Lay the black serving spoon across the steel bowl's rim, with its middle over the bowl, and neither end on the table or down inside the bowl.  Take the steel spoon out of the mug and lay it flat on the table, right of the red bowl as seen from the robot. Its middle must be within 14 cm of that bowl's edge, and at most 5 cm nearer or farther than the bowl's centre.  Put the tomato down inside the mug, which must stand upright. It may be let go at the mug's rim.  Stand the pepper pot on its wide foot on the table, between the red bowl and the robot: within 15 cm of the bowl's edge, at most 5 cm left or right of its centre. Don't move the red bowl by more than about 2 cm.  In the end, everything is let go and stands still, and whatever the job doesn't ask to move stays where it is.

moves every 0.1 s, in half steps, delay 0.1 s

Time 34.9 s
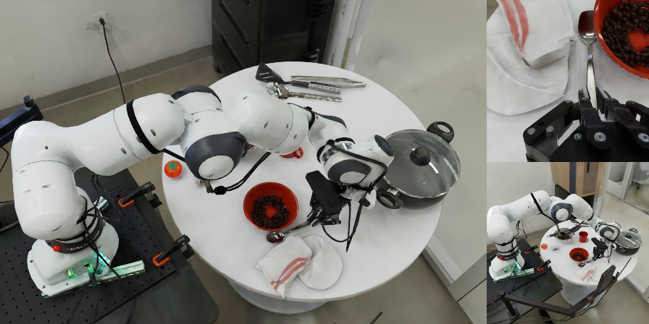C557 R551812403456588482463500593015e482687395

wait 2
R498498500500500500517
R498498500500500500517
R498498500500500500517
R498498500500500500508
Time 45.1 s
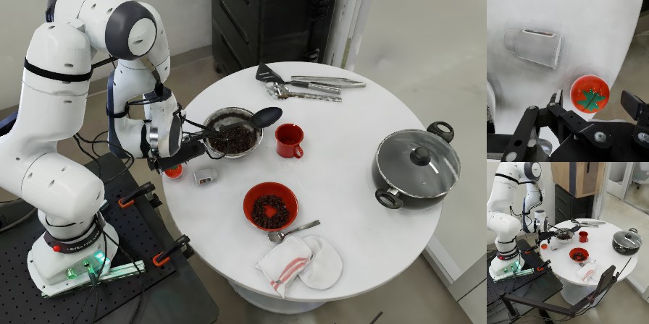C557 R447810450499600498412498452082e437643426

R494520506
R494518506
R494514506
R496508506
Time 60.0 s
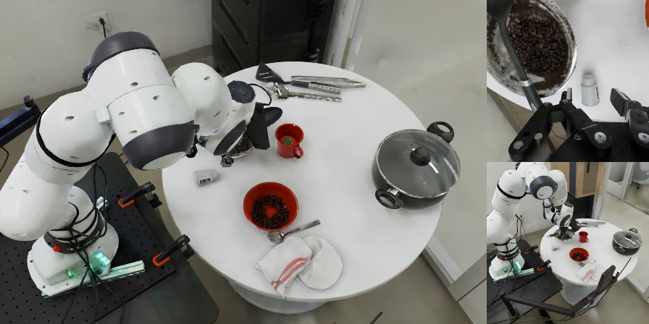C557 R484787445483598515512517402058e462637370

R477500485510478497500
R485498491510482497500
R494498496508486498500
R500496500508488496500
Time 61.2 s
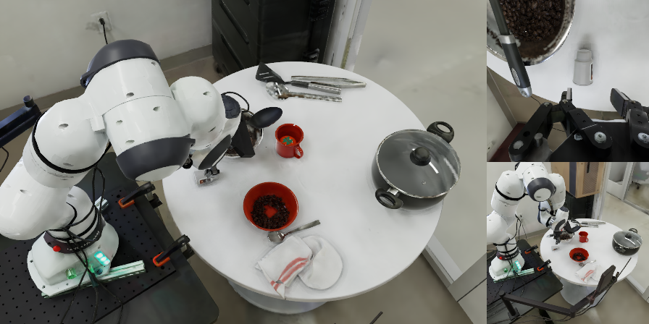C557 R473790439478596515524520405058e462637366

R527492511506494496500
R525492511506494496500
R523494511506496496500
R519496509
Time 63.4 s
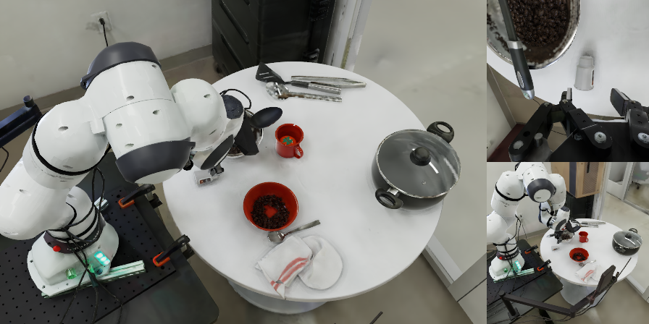C557 R476789441480596518527523406059e462637365

R484508507495484514507
R481526511493476518500
R479556515493472522500
R481578519493472524500
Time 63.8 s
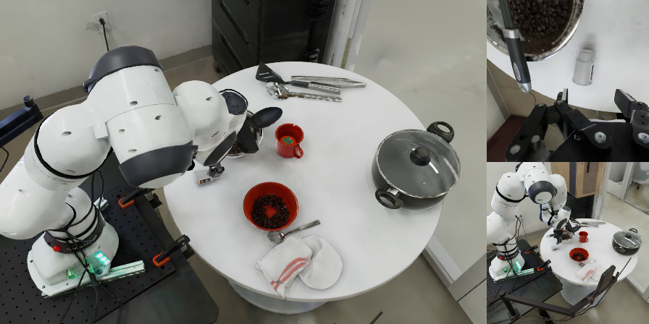C557 R474790440474596513533521408068e464639364

R485586521493476522500
R491588521495480518500e571602520
R497582518495484512500e559594517
R503572514494486508500
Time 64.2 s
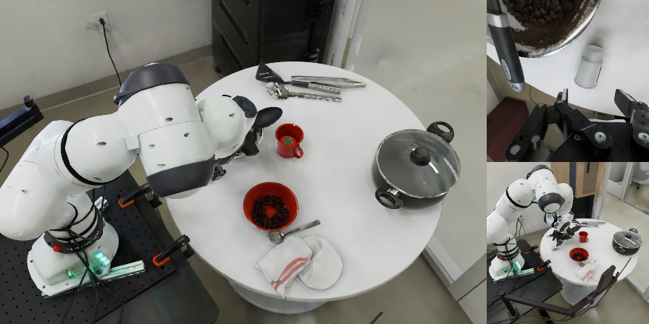C557 R471799442463593507541523412068e472650365

R505562510494490504500
R504552506494492502500
R504540504494492500500e521542515
R506534502494492498500e517534511
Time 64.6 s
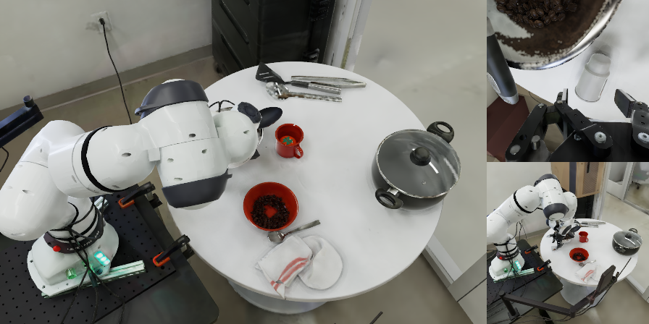C557 R470806444459591506543525413068e478659366

R506532502494494498500
R506530502494498498500
R504532502494500498500
R504532502494500498500
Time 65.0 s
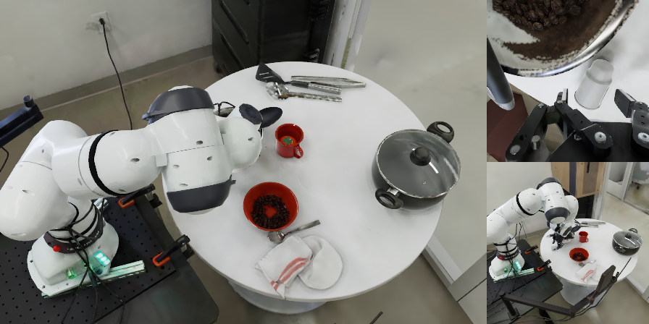C557 R470809444458591505545525414068e479663366

R504526500494500496500
R504520500494498496500
R504516500494498496500
R506512498492500496500
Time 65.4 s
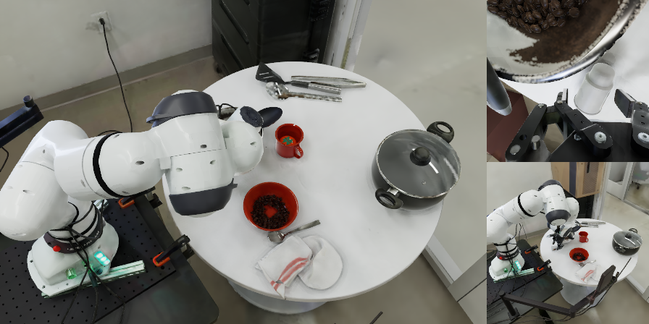C557 R470811445458591505545526414068e480665366

R506512498492500496500
R504512496492500496500
R502510496494498496500
R502506498
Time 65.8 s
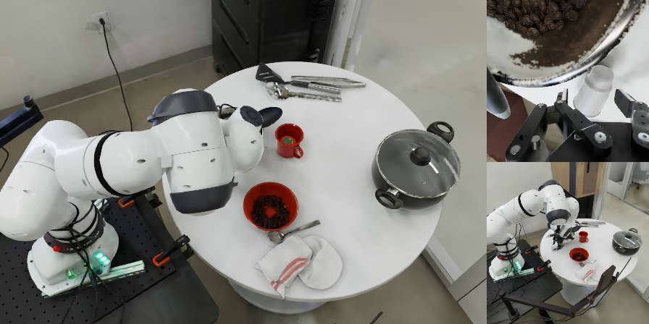C557 R471812445459591504545524414068e480665367

R502502498
hold
R502500496
hold
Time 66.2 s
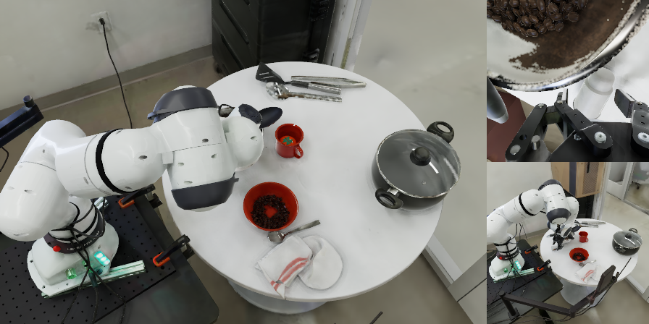C557 R471813445459591502546522414068e480666368

hold
hold
hold
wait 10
R498496500500500500460
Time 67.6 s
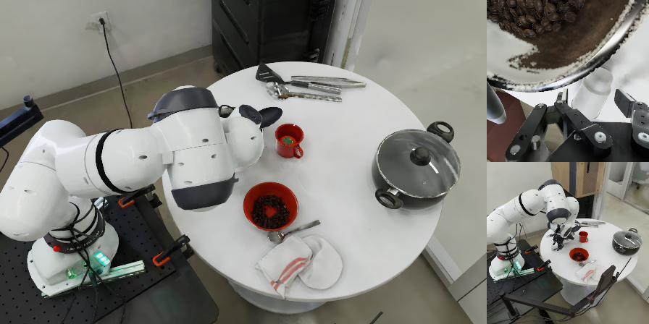C557 R471813444459591502546522414068e480666368

R500496500500500500460
R500496500500500500460
R500496500500500500460
R500498500500500500460
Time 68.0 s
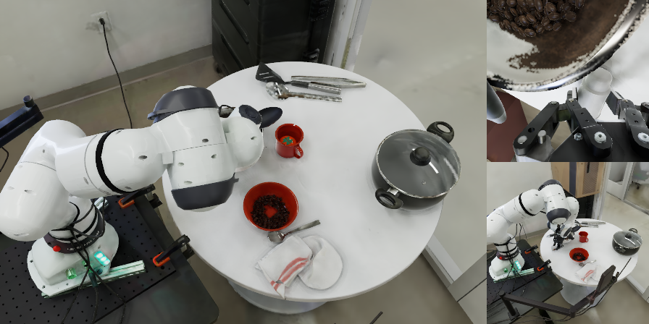C557 R471813444459591502546522414042e480666368

R500498500500500500460
R500498500500500500460
R500498500500500500460
hold
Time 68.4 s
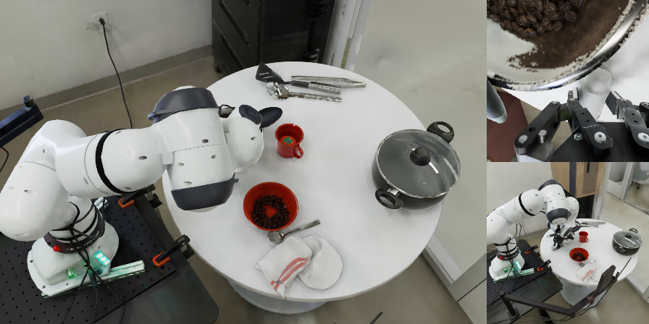C557 R471813445459591502546522414042e480665368

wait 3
R502488496
R504478494
R513450489500504498490
R521426485502506496490
R529414484503518488490
R531408482503526482490
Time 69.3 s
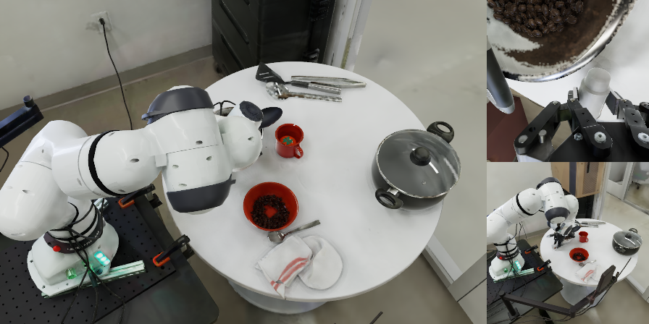C557 R473807444461592505545523414042e478661365

R529416482505536474490
R527424484504540470490
R527430482504544466490
R531434480502544462490
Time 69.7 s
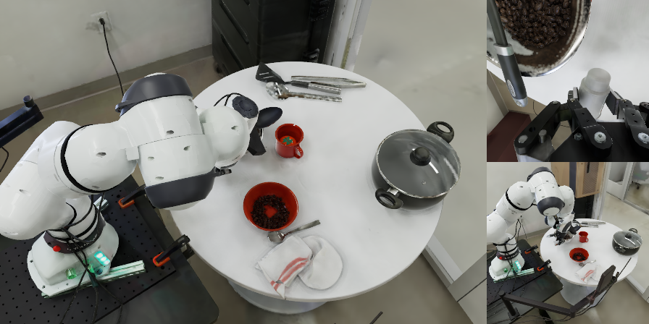C557 R478796443474596513532522408042e471648362

R535436476500544460490
R539436474498544458490e402398582
R543434474496544458490
R545432475496544456490
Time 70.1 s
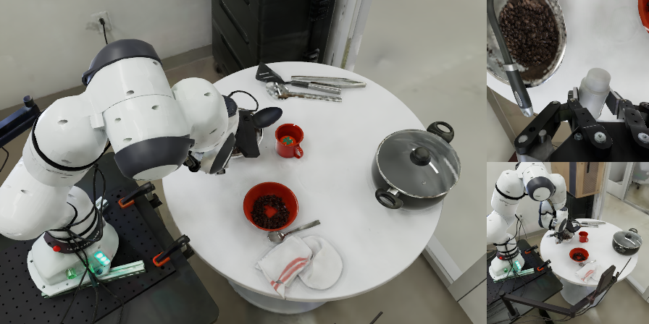C557 R483788438496598517513517402042e459634370

R545436475496540460490
R537444486498532468490
R534446492500528472490
R528458494501524478490
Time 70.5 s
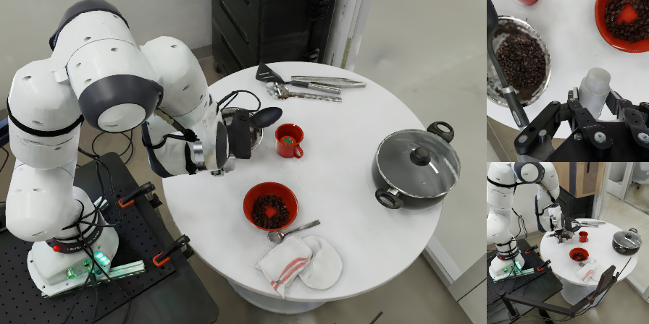C557 R487782434514598513500513401042e448626380

R533464482499528474490
R540468472496534470490
R546474459492540464490
R549476453492542460490
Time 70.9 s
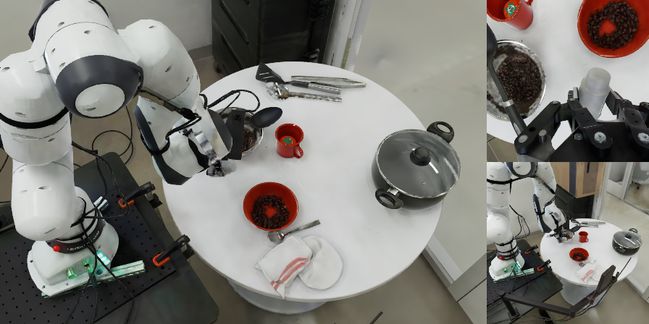C557 R490777428529595506485511402042e441622383

R541484452490542459490
R531490450488540461490
R521502449486540461490
R515508449484540461490
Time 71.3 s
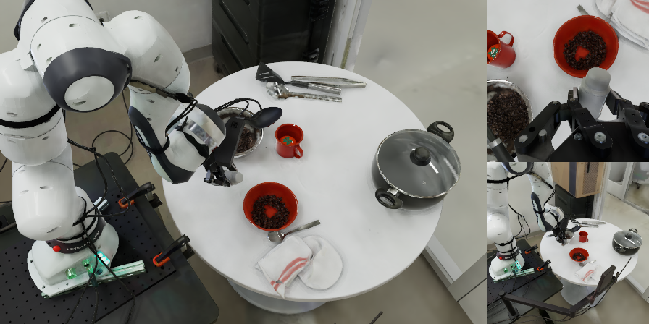C557 R495777419545589493469508405042e437621384

R509518451482538463490
R505528454482538465490
R500542458480540469490
R496552460478542471490e563556581
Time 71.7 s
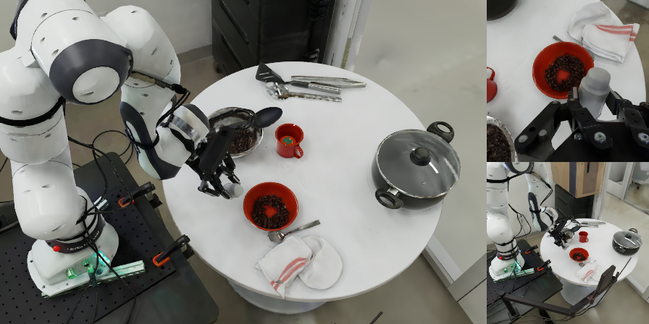C557 R496778409558577475453507412042e437621388

R492562464474542473490e573572592
R492568468472542474490
R494574470470542474490
R494582470469542476490
